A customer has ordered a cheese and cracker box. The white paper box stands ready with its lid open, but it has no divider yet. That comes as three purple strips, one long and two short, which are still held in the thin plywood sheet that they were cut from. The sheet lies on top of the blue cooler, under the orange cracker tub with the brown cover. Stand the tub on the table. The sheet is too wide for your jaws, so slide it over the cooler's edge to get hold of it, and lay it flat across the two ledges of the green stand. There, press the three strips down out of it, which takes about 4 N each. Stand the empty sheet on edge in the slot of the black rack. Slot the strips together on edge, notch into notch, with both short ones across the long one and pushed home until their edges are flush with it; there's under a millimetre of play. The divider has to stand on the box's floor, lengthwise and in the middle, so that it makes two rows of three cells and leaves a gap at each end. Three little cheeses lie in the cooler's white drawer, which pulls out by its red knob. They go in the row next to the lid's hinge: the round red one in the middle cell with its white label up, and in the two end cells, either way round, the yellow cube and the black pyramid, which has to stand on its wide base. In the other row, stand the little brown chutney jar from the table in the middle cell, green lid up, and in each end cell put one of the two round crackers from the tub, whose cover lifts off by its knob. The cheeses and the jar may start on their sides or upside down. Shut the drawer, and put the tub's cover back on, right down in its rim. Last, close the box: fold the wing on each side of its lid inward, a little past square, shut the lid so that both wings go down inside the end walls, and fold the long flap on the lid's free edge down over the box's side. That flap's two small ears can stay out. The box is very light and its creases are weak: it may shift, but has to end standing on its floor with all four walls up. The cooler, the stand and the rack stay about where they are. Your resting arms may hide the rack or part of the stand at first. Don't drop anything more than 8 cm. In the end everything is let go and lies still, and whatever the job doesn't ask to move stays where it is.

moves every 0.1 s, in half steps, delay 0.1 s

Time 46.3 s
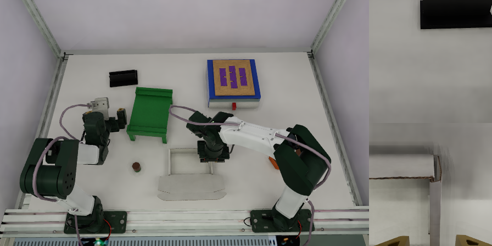C561 R521731343498600501600502501026 L424725391493542591600498508093

R507402496
R518388524504500495524
R534392547508500490524
R551430563511498484513
R561464573512496481500
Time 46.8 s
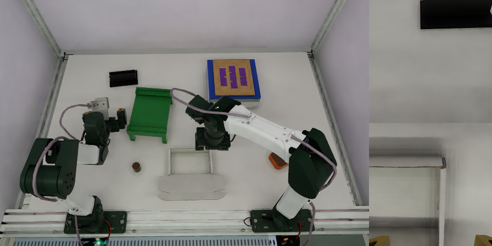C561 R521711350496600509600504499049 L424725391493542591600498508093

R561488575512494478500
R543498558507492481500
R535498568511492484500
R535500575511490484500
R540500591516492483500
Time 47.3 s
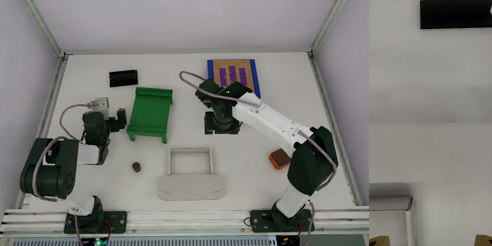C561 R529708362504598518600496500049 L424725391493542591600498508093

R530500578513492487500
R527500582514492489500
R525498590516492488500
R530496606520492487500
R523500590517494489500
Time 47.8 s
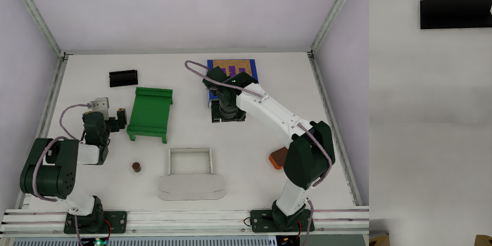C561 R536706375510596526599490500049 L424725391493542591600498508093

R524500588519492488500
R526496595519492488500
R531494610523494488500
R526498595520494490500
R523500594520494490500
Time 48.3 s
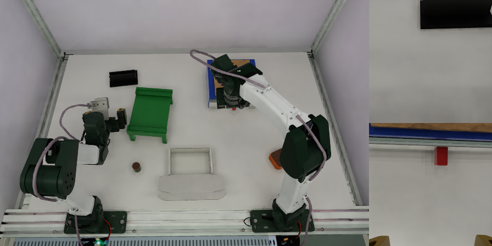C561 R541704388514592537599485500049 L424725391493542591600498508093

R522500600520492490500
R522498616523494488500
R521500598520496490500
R506510597518496491500
R491518600516494492500
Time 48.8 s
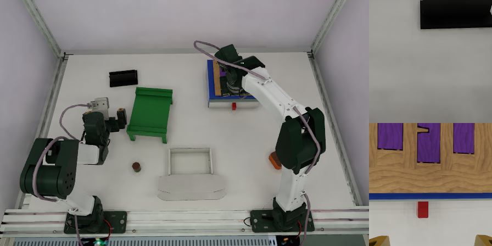C561 R545704401517587545598480501049 L424725391493542591600498508093

R483526617516496492500
R490524593515496493500
R481530583510498494500
R469536576507498496500
R457542583507500496500
